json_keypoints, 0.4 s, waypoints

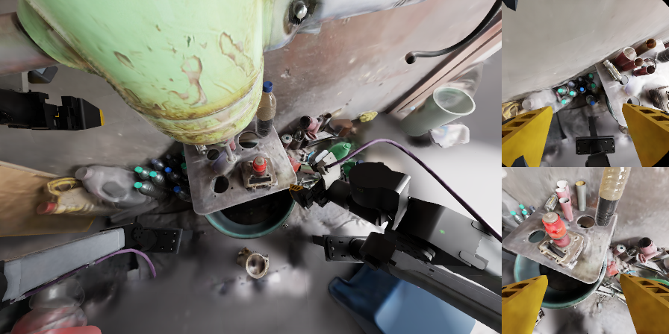R 202 -158 162, 58 51 -63, 67 -75 1, 93. L 279 404 311, 49 -1 -87, 0 -100 2, 93. Camera 64 -13 569, 37 4 -93, 4 -100 -3
{"right": {"points": [132.2, -219.2, 237.0, 164.6, -115.5, 161.0, 240.0, -199.7, 162.1]}, "left": {"points": [219.6, 405.4, 415.2, 278.5, 347.3, 311.5, 278.5, 460.3, 309.8]}}

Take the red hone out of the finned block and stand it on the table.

{"right": {"points": [135.8, -163.3, 199.0, 151.2, -42.4, 146.6, 243.8, -107.2, 146.2]}}
